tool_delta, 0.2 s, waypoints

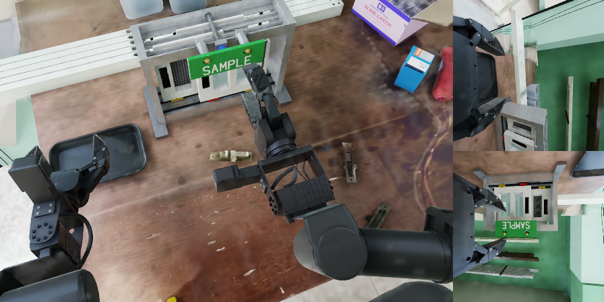R 40 546 430, -32 1 95, 0 -100 1, 78. L -313 628 345, -21 27 94, 98 -1 22, 108. Camera 783, 0 89 45, 100 0 0

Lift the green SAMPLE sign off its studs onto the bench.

R495502536499500500499 L501501500500500499496
